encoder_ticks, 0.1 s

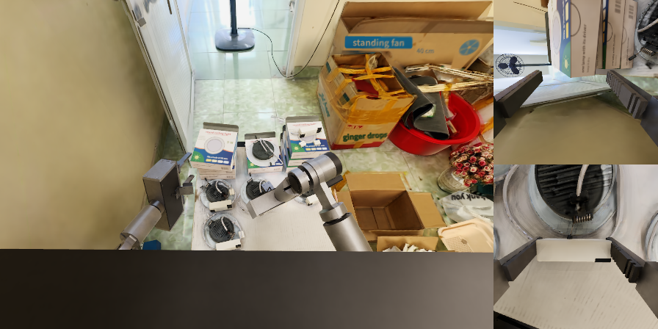R joints 119 -105 -115 -79 0 96 1, 440 -59 33, 24 12 -96, 47 -88 0, 71. L joints -64 -89 142 -122 58 49 45, 505 175 158, 88 -22 -42, -42 4 -91, 71. Torso joints 466. Base. Head 0 57. Camera 145 -2 740, 54 1 -84, 1 -100 -1
3397,856,741,1147,2043,3135,2056,71,1318,1039,3663,661,2707,2601,2559,71,466,0,0,2048,2048,2698

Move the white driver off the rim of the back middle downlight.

3393,858,741,1157,2045,3121,2057,30,1318,1039,3663,661,2707,2601,2559,70,466,0,0,2048,2048,2698
